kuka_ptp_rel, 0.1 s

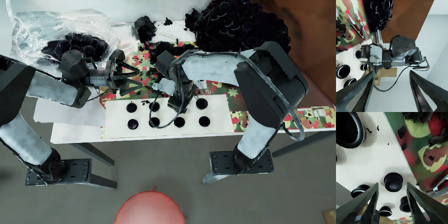R joints 41 101 60 -49 0 -20, 221 -120 25, -1 -2 -100, 87 -48 0, 58. L joints -23 104 32 71 71 -90, 256 28 163, -7 -100 -1, 3 -1 100, 73. Camera -103 -55 719, 39 -2 -92, -5 -100 0

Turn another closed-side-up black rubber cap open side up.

R: PTP_REL {A1 0.13, A2 0.19, A3 0.80, A4 -0.24, A5 -0.08, A6 0.35}
R: GRIP(54.1)
L: GRIP(74.4)
